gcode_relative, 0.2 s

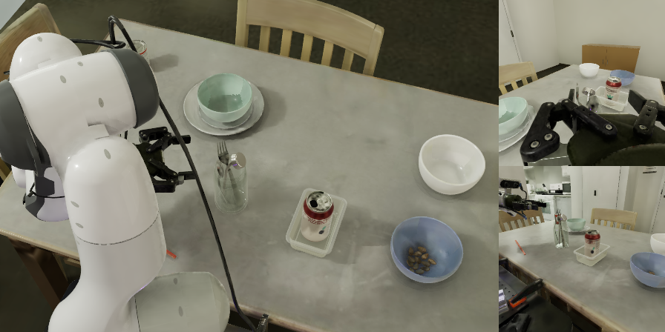R 410 95 208, 50 -86 -11, -87 -50 -1, 88. Camera -290 -264 1227, 56 19 -80, 32 -95 0

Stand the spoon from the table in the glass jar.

G91 G1 X-0.6 Y1.1 Z0.0 A0.0 B0.0 C0.0 S87.7
